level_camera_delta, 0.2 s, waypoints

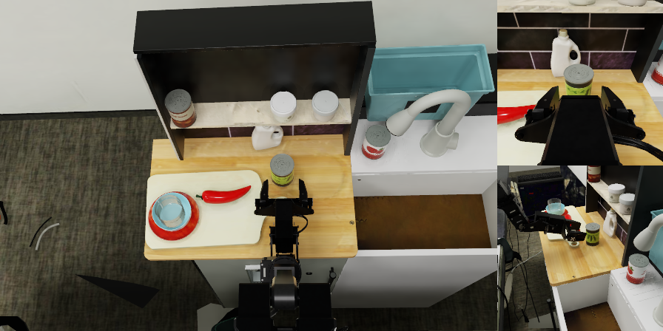R 3 883 324, 1 34 94, 100 -1 -1, 55. Camera 937, -6 92 39, 100 7 0

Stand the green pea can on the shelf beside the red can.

R498500500502500501501
